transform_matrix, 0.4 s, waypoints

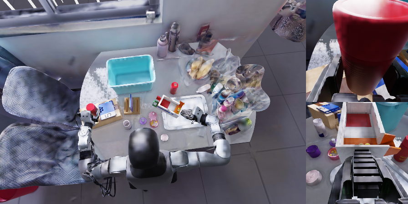R 261 -215 167, 48 81 -35, 86 -52 -1, 22. L 334 308 148, 95 -17 -27, -18 -98 2, 47. Camera -21 -20 1068, 37 -2 -93, -8 -100 -1
right matrix: 0.191 0.857 0.479 0.261 0.291 -0.515 0.806 -0.215 0.938 -0.015 -0.347 0.167; gripper: 0.022
left matrix: 0.264 -0.177 0.948 0.334 -0.032 -0.984 -0.175 0.308 0.964 0.016 -0.265 0.148; gripper: 0.047

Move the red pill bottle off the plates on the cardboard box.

right matrix: 0.190 0.857 0.478 0.261 0.291 -0.514 0.807 -0.215 0.938 -0.014 -0.348 0.167; gripper: 0.000
left matrix: 0.253 -0.170 0.952 0.322 -0.039 -0.985 -0.166 0.348 0.967 0.005 -0.256 0.141; gripper: 0.003
